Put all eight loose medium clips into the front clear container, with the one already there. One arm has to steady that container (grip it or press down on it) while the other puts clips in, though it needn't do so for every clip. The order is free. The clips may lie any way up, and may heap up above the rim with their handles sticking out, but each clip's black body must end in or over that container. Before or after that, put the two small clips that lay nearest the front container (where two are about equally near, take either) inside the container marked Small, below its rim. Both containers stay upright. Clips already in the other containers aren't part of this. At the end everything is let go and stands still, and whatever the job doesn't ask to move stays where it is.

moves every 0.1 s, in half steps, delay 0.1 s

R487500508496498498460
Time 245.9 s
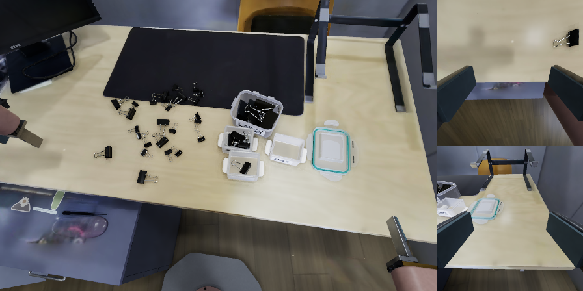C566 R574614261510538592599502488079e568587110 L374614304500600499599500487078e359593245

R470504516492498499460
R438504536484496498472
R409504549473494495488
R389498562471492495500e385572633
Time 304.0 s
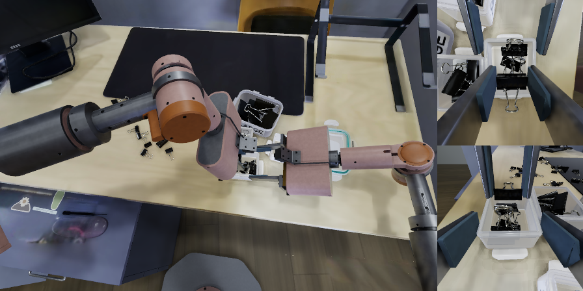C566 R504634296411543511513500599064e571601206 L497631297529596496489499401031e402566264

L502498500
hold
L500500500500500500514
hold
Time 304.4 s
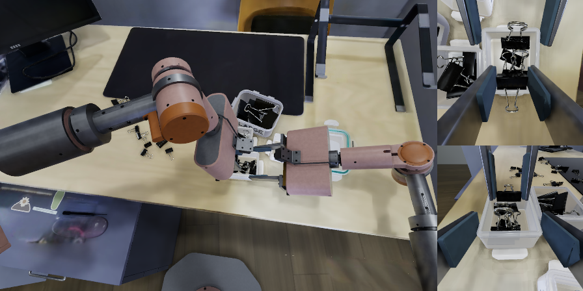C566 R504634296411543511513500599064e571601206 L496632297528596496489499401036e401566264

L500500500500500500494
L500500500500500500490
hold
hold
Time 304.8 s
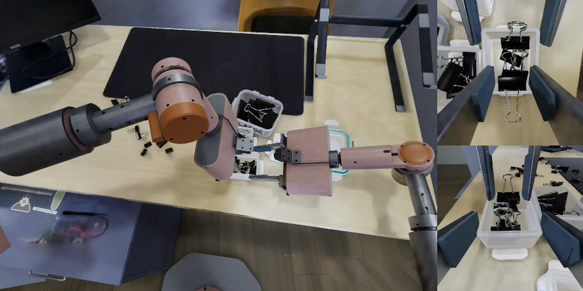C566 R504634296411543511513500599064e571601206 L496632297528596496489499401036e401566264

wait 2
L500484500
L500470500
L498460502
L494454503
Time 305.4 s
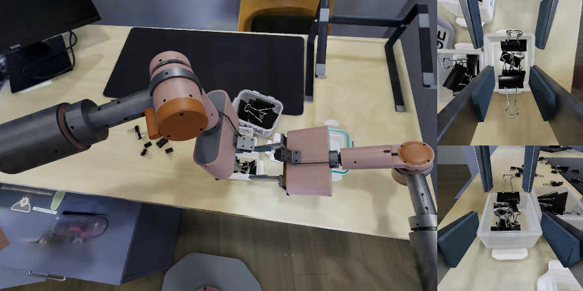C566 R504634296411543511513500599064e571601206 L496628296528596496489499401036e401565265

L468466518498492504500
L442480535497486506500
L415492551497480508500e457510509
L396500559495476511500e449514510
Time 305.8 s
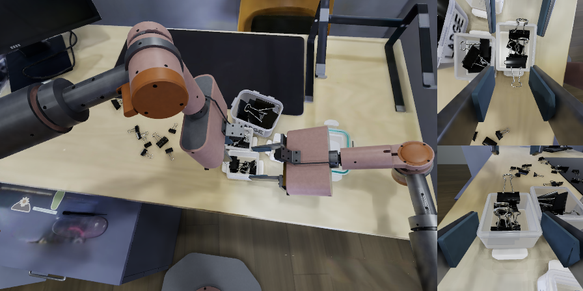C566 R504634296411543511513500599064e571601206 L488622301525597497495498400036e397563268

L391502564495474511500
L389504564495474511500
L385506564497474510500
L387504564497472510500
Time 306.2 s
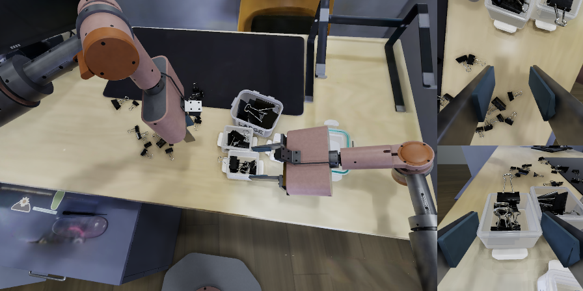C566 R504634296411543511513500599064e571601206 L465623314518598497515495401036e386564271

L387504564497472510500
L387504564497474510500
L387504564497474510500
L389504564499472510500
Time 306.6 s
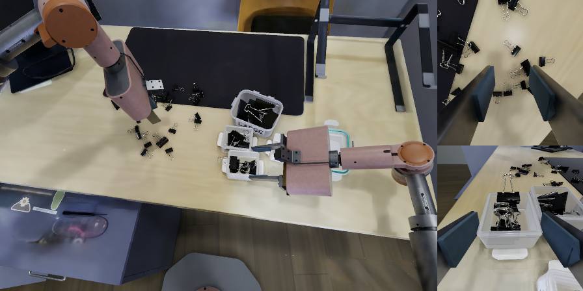C566 R504634296411543511513500599064e571601206 L442624327511599498534495406036e375563274

L389504562499472510500
L387502562499474510500
L394508559501476510500
L404514554501476510500
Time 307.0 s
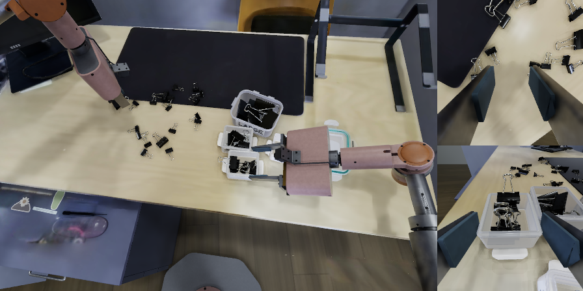C566 R504634296411543511513500599064e571601206 L419625340504600499552497414036e367559276

L436524534501484506500
L466534518500492502500
L487536508
L496536500
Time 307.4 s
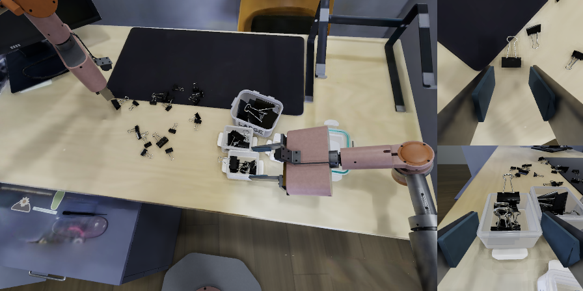C566 R504634296411543511513500599064e571601206 L407630347500600500560500420036e364557277

L500520500
L500506500
hold
hold
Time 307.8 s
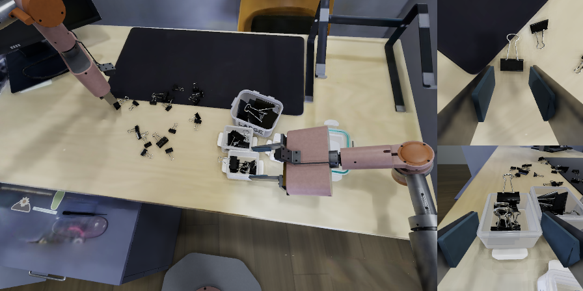C566 R504634296411543511513500599064e571601206 L407633347500600500561500421036e365558276

hold
L500512498500502500508
L500524498500506500508
L500536498
L500544496498502500500
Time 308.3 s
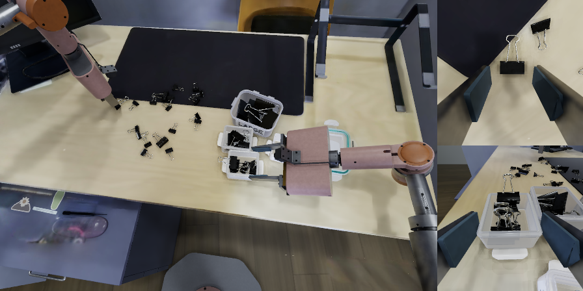C566 R504634296411543511513500599064e571601206 L407636347501600500559500419044e365559276

L500534496
L500522498
L500510500
hold
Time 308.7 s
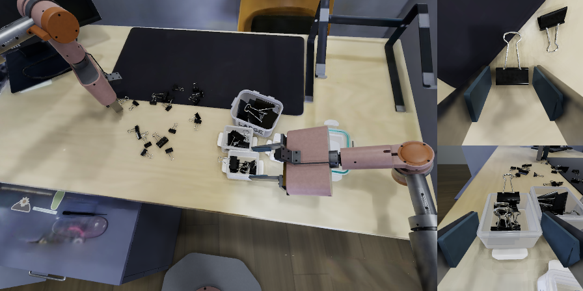C566 R504634296411543511513500599064e571601206 L407642347501600499558499419044e367560276

hold
hold
L500500500502500500482
L500500500500500500482
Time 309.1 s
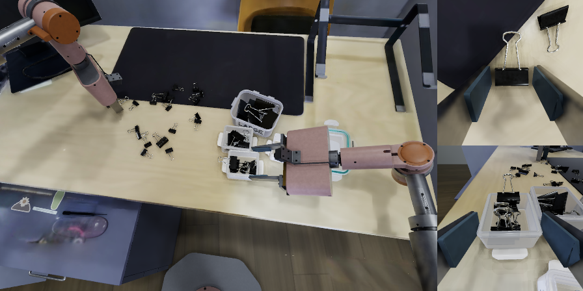C566 R504634296411543511513500599064e571601206 L407643347500600500558499419038e367560276

L500502500500500500494
L500500500500500500495
L500500500500500500495
L500484500500500500505
L500468500
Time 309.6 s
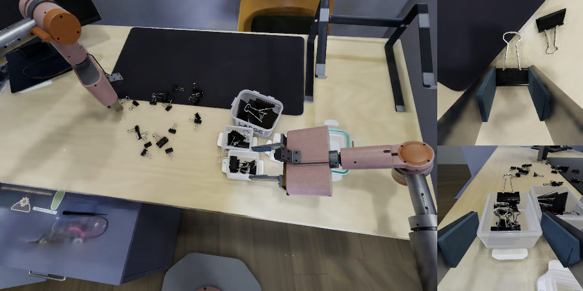C566 R504634296411543511513500599064e571601206 L407642346500600500558499418031e367560276

L511446495500502500500
L523430489502506498500
L555442473501514494500
L582462458501518492500
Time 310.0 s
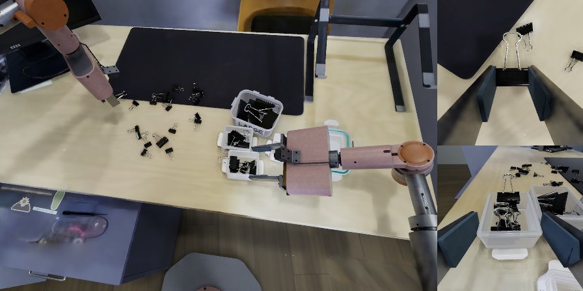C566 R504634296411543511513500599064e571601206 L411632344501600499555499417031e365559276

L602478445501522490500
L615488436501526488500
L619492433500528486500
L619492435501526488500
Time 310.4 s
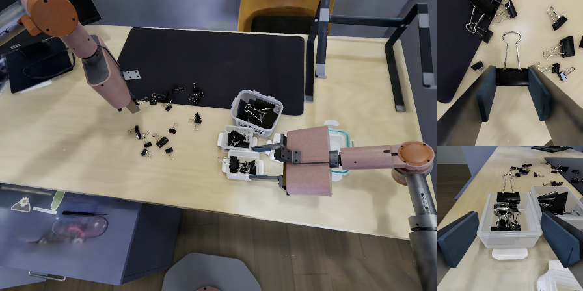C566 R504634296411543511513500599064e571601206 L432627333509600499540496409031e370562274

L619492435501526488500
L621490435503526488500
L621490435503526488500
L621492433504526485500
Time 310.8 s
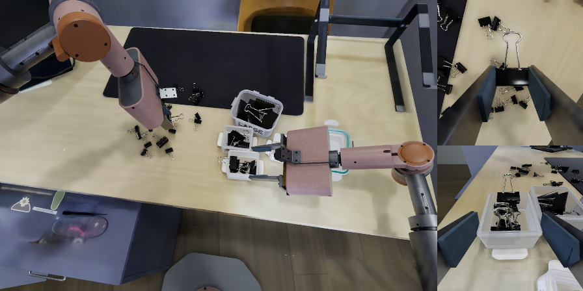C566 R504634296411543511513500599064e571601206 L457625320518598498522494403031e380565271

L621490433504526485500
L619490433505526487500
L619490435505524487500
L617492435505524487500
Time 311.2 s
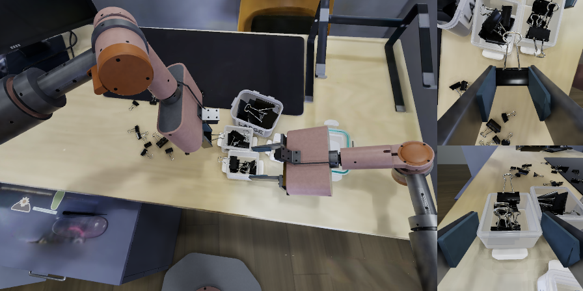C566 R504634296411543511513500599064e571601206 L482623306527596497502496400031e392566268

L591504449505520491500
L566516462505514493500
L534536480502506496500
L509550493
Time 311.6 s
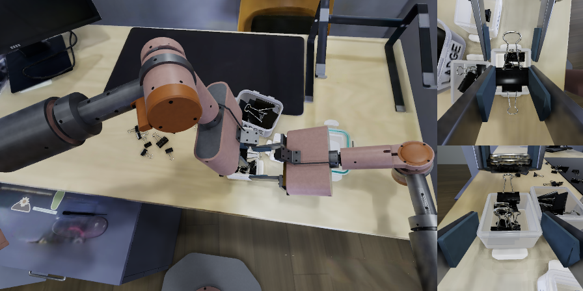C566 R504634296411543511513500599064e571601206 L500624296533594496489500401031e401566264

L502540500
L500526500
L498512500
hold
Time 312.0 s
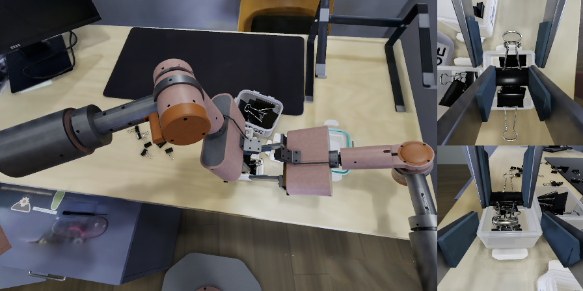C566 R504634296411543511513500599064e571601206 L501631296534594496489499401031e402566264

hold
hold
L498502500500500502514
hold
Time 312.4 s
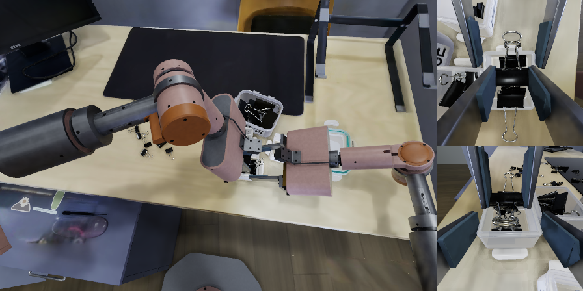C566 R504634296411543511513500599064e571601206 L501631296534594496489499401036e402566264

L500500500500502500495
L502500500500500500490
hold
hold
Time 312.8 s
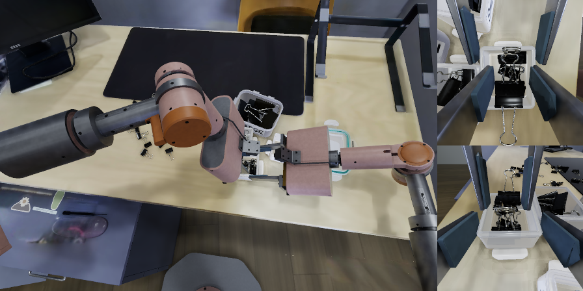C566 R504634296411543511513500599064e571601206 L500632296533594496489499401036e402566264

hold
hold
L500482500
L500466500
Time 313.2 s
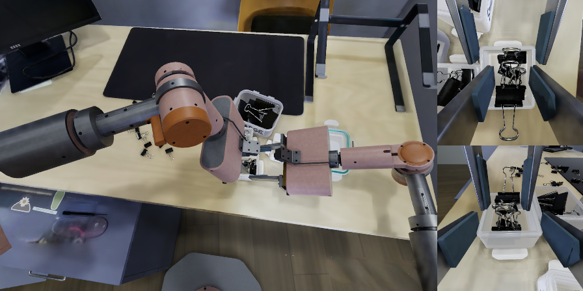C566 R504634296411543511513500599064e571601206 L500632296533594496489499401036e402566264

L494458503502504500500
L489454505
L454468518502516502500e475504509
L421484528502528504500e457508511
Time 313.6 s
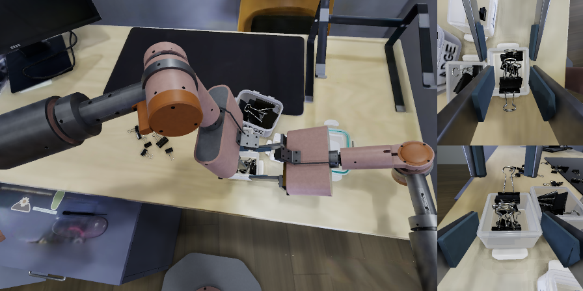C566 R504634296411543511513500599064e571601206 L498623296532595495484501401036e399564266

L392496541503534506500
L375504545503540508500
L369506548501540506500
L369506548501540506500e429496517
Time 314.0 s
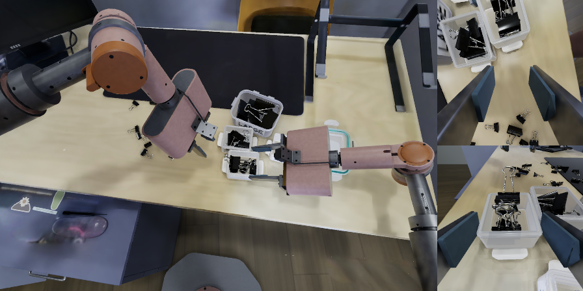C566 R504634296411543511513500599064e571601206 L475623304526596489456501410036e386564271

L375508547500538504500e439498511
L382512542498536504500
L417524530498522502500
L450536518500510502500
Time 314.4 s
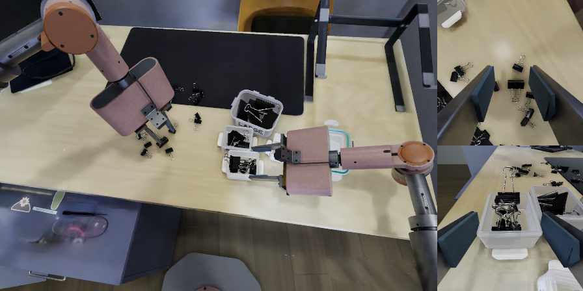C566 R504634296411543511513500599064e571601206 L451626313519597482432500427036e374563274

L479538507
L494540501
L500524500e511516491
L500508498e509510493
